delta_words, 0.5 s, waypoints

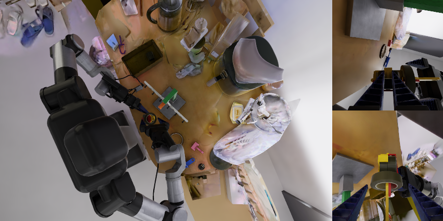R -77 1199 22, -35 81 47, -93 -34 -11, 89. L -96 1257 64, 81 28 -51, 35 -94 4, 17. Camera 1347, 1 100 6, 100 -1 0

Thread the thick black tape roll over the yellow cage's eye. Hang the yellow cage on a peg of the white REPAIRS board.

R right 30 up 50 near 20 tipaway 9 cw 5 L right 6 up 6 near 2 ccw 2 tipright 2 close 17
